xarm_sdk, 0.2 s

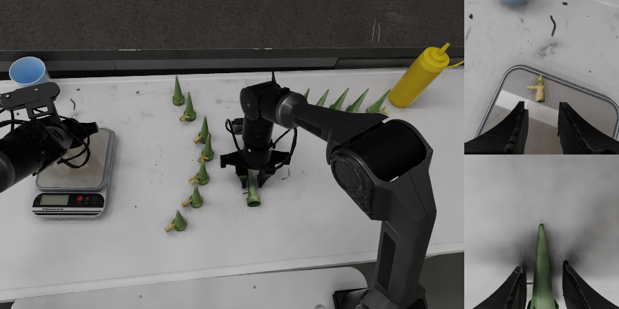R 280 -124 15, -30 0 -95, 1 -100 -1, 30. L 371 263 83, 54 16 -83, 28 -96 0, 25. Camera 2 5 718, 44 -11 -89, -8 -99 9
right.set_servo_cartesian([279.6, -123.6, 15.2, -179.6, 17.7, 0.9])
right.set_gripper_position(255)
left.set_servo_cartesian([370.5, 262.6, 83.3, 179.8, -34.2, 16.5])
left.set_gripper_position(212)

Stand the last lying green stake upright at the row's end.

right.set_servo_cartesian([279.6, -123.6, 15.2, -179.6, 17.6, 0.9])
right.set_gripper_position(0)
left.set_gripper_position(207)
